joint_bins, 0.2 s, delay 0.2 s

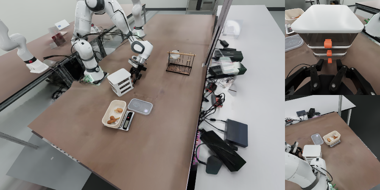R joints 65 33 -42 -128 -3 121 143, 390 48 28, -33 -57 -76, -87 48 2, 48. Camera 880 -602 744, -34 56 -76, 91 41 -10

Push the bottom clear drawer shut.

128 128 128 128 129 128 128 195
